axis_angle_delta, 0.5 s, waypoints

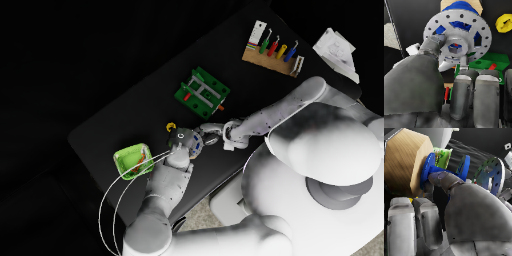R 353 172 62, -8 94 -34, -88 10 47, 0, tips -36 -92 188, -35 -96 188, -22 -78 94, -2 -80 88, 17 -86 79. L 354 190 158, -3 1 -100, 89 -46 -3, 40, tips -54 72 192, -54 124 193, -27 82 91, -7 83 86, 12 89 76. Camera 222 258 1208, 16 -11 -98, -59 -81 -1

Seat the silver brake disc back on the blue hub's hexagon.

right position: 0.0 0.0 0.0; thumb: 0.0 0.0 0.0; index: 0.0 0.0 0.0
left position: 0.0 0.0 -0.7; rotation: 0.41 -0.48 -0.77 0.2; gripper: 0.0; thumb: 0.0 0.0 0.0
